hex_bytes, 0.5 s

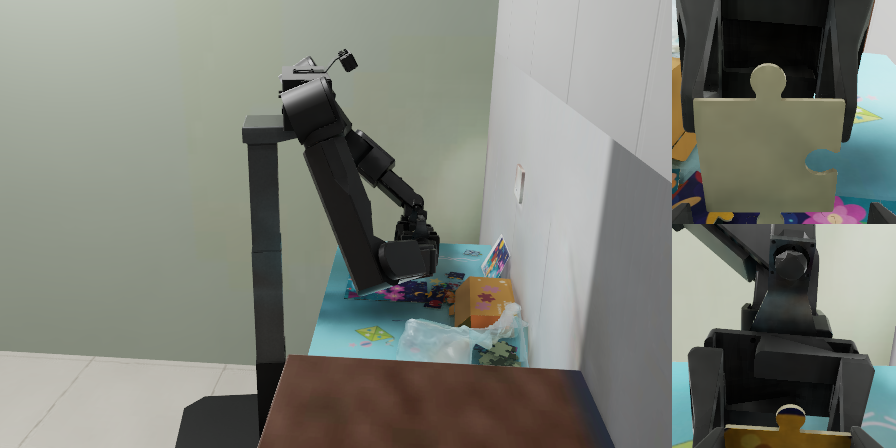R 231 660 1718, 5 0 100, 100 0 -5, 45. L 225 699 1743, -7 4 -100, -99 -10 7, 63. Base. Camera 811, 0 34 94, 100 0 0

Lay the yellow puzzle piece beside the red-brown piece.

80080080080080080095C8397E48328038258155B2800800800
